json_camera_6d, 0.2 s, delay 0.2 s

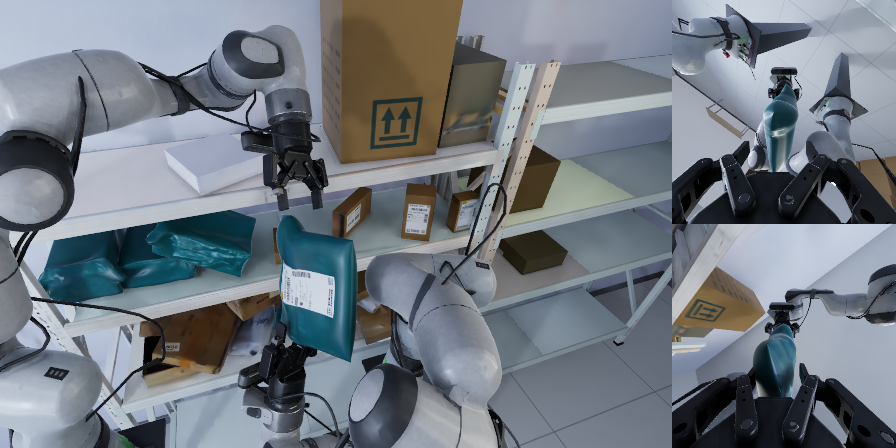R -84 197 753, 13 -97 -21, -64 8 -76, 64. L -66 -27 720, 14 99 -6, 64 -4 77, 88. Camera 907, 0 -80 -61
{"right": {"position": [-0.084, 0.197, 0.753], "rotation": [-0.757, -0.234, 0.610, -0.640, 0.075, -0.765], "gripper": 0.064}, "left": {"position": [-0.066, -0.027, 0.720], "rotation": [-0.757, 0.142, 0.638, 0.639, -0.043, 0.768], "gripper": 0.088}}

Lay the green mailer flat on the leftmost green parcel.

{"right": {"position": [-0.083, 0.197, 0.755], "rotation": [-0.756, -0.230, 0.613, -0.641, 0.069, -0.765], "gripper": 0.025}, "left": {"position": [-0.059, -0.003, 0.722], "rotation": [-0.761, 0.098, 0.642, 0.641, -0.042, 0.766], "gripper": 0.088}}
